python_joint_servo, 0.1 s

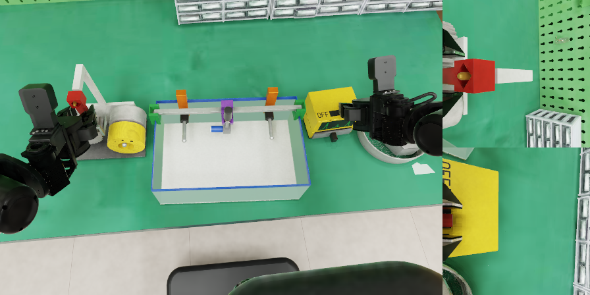R joints -34 -53 47 -88 -82 40 -28, 573 -331 123, 64 4 -77, 5 -100 0, 32. L joints -55 72 -83 -104 89 5 30, 573 344 214, 86 -3 -51, -4 -100 0, 39. Camera 151 58 862, 41 -4 -91, -10 -99 0
right.servo_j([-0.599, -0.931, 0.816, -1.541, -1.427, 0.692, -0.484])
right.gripper.move(0.032)
left.servo_j([-0.961, 1.262, -1.449, -1.821, 1.550, 0.082, 0.522])
left.gripper.move(0.039)

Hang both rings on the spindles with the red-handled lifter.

left.servo_j([-0.963, 1.256, -1.449, -1.820, 1.549, 0.084, 0.524])
left.gripper.move(0.000)
